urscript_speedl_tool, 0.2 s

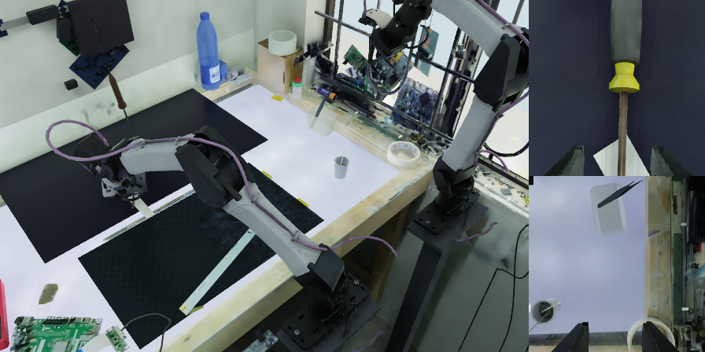R 282 569 1073, -31 89 35, 75 0 66, 27. L -349 820 866, -12 77 63, 98 -1 19, 33. Camera 870, 0 67 74, 100 0 0

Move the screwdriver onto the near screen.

speedl(in_tool([0.000, 0.000, 0.000, 0.00, 0.00, 0.00]), a=5) # right
rq_move(177) # right
speedl(in_tool([0.001, 0.000, 0.021, -0.06, -0.01, 0.03]), a=5) # left
rq_move(157) # left
